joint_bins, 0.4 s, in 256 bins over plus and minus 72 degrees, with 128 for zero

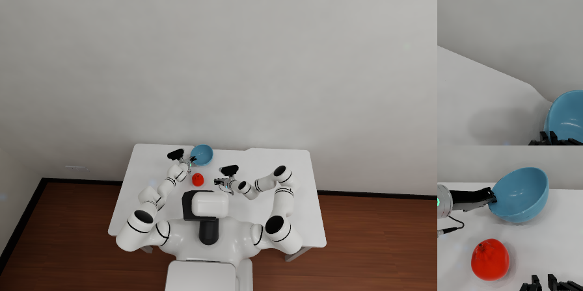R joints 67 92 -3 83 -3 -29 -49, 407 -2 89, 49 46 -74, 38 -88 -30, 17. L joints -47 -119 105 34 -5 -23 -66, 570 169 62, 70 -6 -71, 25 -91 33, 6. Camera -197 -49 1344, 56 3 -83, 3 -100 -2

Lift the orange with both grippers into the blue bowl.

128 128 128 128 128 128 128 69 132 128 129 133 130 126 127 0
